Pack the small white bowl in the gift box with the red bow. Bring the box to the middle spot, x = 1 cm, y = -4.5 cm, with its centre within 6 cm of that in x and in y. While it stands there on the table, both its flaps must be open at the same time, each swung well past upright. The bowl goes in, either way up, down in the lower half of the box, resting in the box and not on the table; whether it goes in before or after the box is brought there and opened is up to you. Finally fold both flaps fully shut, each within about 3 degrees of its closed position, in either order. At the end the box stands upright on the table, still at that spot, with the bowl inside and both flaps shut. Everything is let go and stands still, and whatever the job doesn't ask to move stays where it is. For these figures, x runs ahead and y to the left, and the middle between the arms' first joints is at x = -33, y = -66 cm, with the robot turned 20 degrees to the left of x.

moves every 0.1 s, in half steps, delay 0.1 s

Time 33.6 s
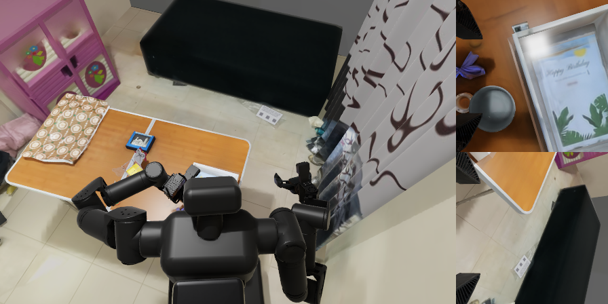C559 R571775395479557579597498526108e566764271 L454807365508599510583499444094e379738332

L531510488493498507500
L533512486493500505500
L525510489493500505500e517482536
L518508491495500503500e511470539
L511504498497500504500
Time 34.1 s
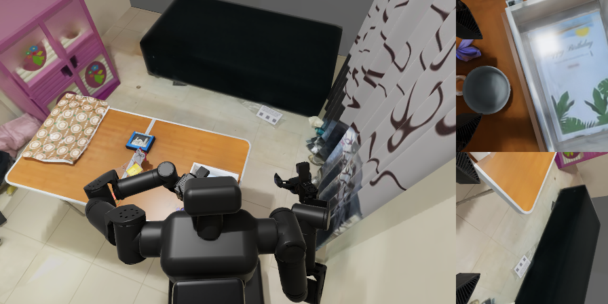C559 R571775395479557579597498526108e566764271 L462810362503600503583499445094e385738340

L511504496
L509504494497500504500
L507504493e507474528
L509504494496500501500e506464532
L504502501
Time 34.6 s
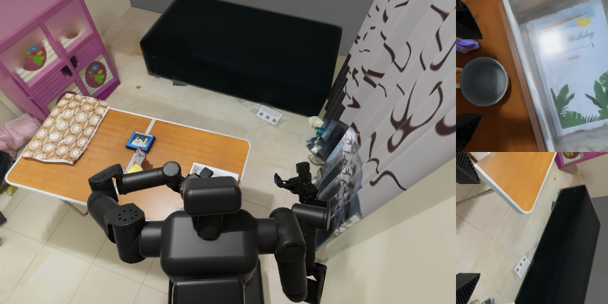C559 R571775395479557579597498526108e566764271 L466811361502600501584499445094e388735346

L507502497
L503502496e504486513
Le502484513
hold
hold
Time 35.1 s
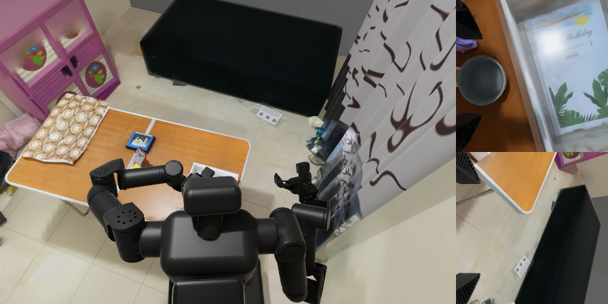C559 R571775395479557579597498526108e566764271 L466811361501600500583500445094e389731349

hold
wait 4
L499514494
L500524488
L499528485e505496507
L500524488e504488511
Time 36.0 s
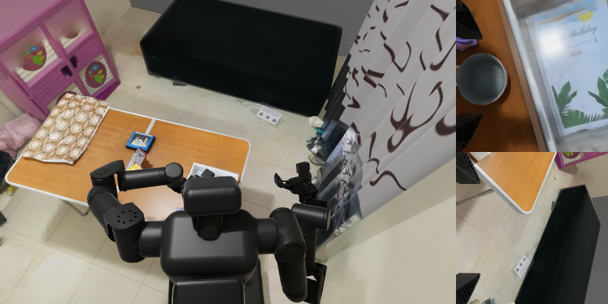C559 R571775395479557579597498526108e566764271 L466814359501600500583499445094e389731349

L498512498
L500510498
L500512500
L500514498e506490511
L500512498e508488514
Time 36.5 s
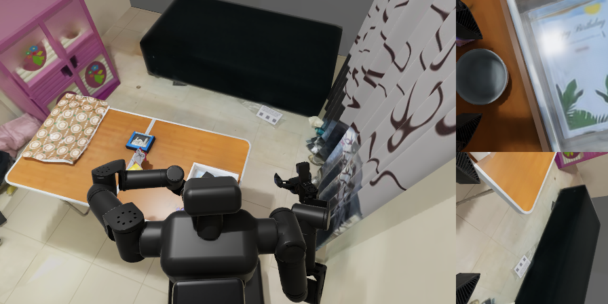C559 R571775395479557579597498526108e566764271 L466818358501600500583499445094e389730350

L497510504
L500512502
L500510500
L500506500500498502494
L500502500500498502494e505494507
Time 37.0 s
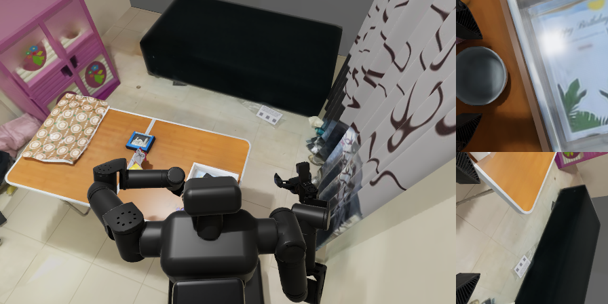C559 R571775395479557579597498526108e566764271 L466820358500600500583500445094e390729351

L500502500500500500488e503492507
L500500502500502500488
L500500502500500500488
L502500502500500500488
L500500500500500500488
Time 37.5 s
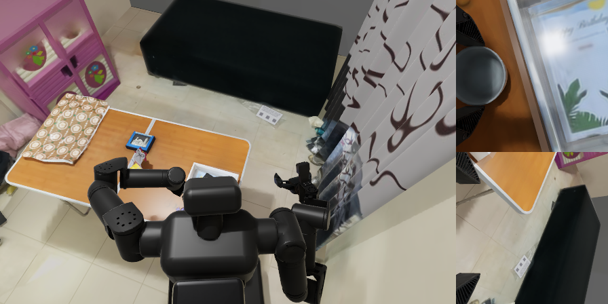C559 R571775395479557579597498526108e566764271 L466820358500600500583500445078e390728352

L500500500500500500488
L500500500500500500488
L500500500500500500494
L500500500500500500494
L500500498500500500494
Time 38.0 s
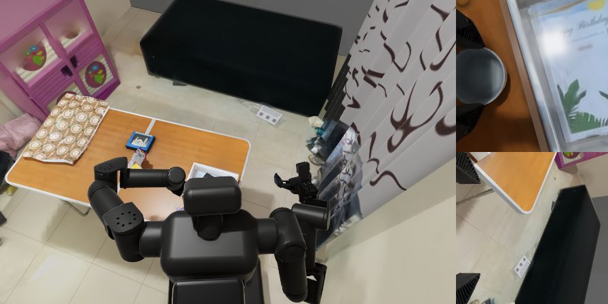C559 R571775395479557579597498526108e566764271 L466820358500600500584500445072e390727352

L500500498500500500504
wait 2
L487456504
L474410509
L459408533
L447428541504504499500
L439460543e464444487
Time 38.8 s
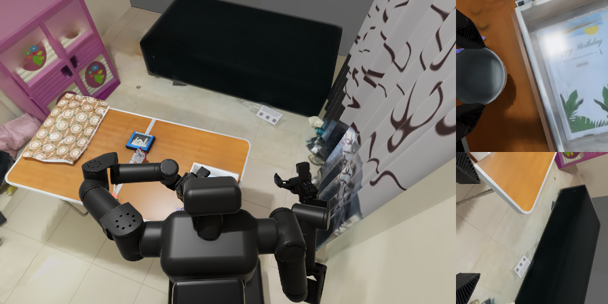C559 R571775395479557579597498526108e566764271 L460806360500600499583500444072e384720351

L441480543502502500500e472454486
L434492546502502502500
L457496532
L459496533502502500500
L448496537
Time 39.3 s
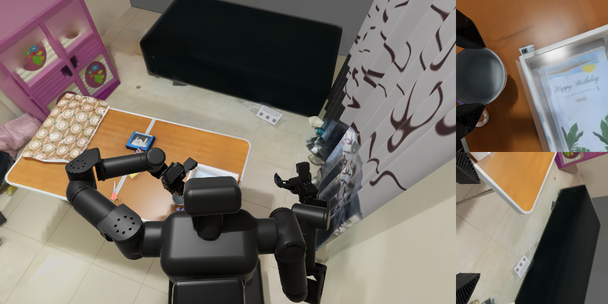C559 R571775395479557579597498526108e566764271 L446802368500600499581500442072e377711347

L434496546502502500500
L457496532
L457496532
L448496539502502500500
L434496546502502500500
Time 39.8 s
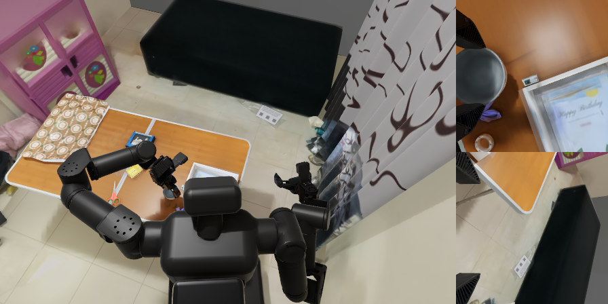C559 R571775395479557579597498526108e566764271 L434802376500600499579499439072e374709344

L457496530
L457496530502500500500
L448498535500504500500
L436496545
L459496531e496480499
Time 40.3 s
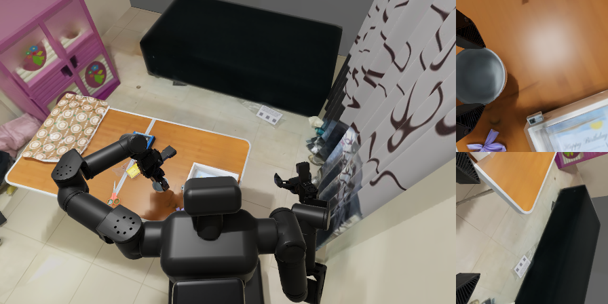C559 R571775395479557579597498526108e566764271 L420802385500600499577499437072e372708342

L458496528502502500500e494476497
L442496536
L435494538502502502500
L458494526
L460494529500502500500
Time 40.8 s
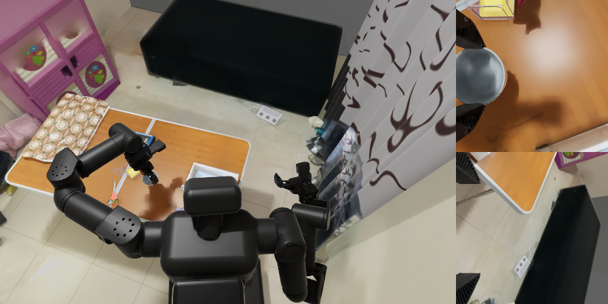C559 R571775395479557579597498526108e566764271 L407801393500600500576500435072e371704341

L446498536e498472500
L435496542502502500500e496468499
L450496527
L456498528502502502500
L448502539
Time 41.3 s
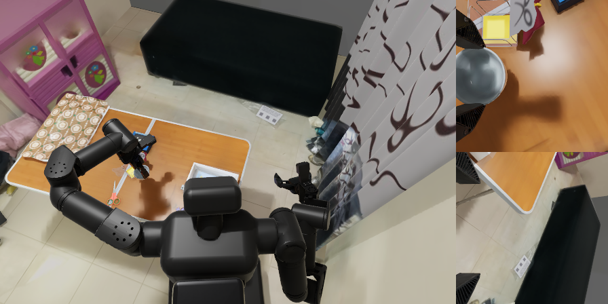C559 R571775395479557579597498526108e566764271 L396801400500600500574500433072e370700340

L441502543
L458502528
L466504526
L470504529500502500500
L470504527
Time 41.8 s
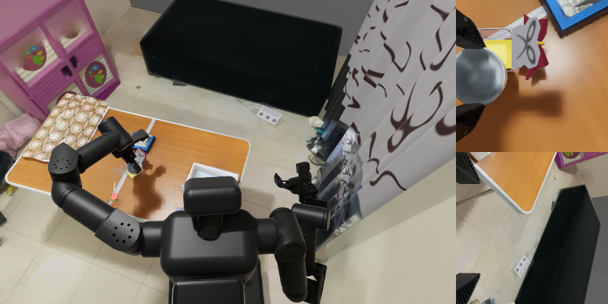C559 R571775395479557579597498526108e566764271 L386802407500600500574500432072e372699342

L476504520
L480504517
L483502513
L488502512
L490502510
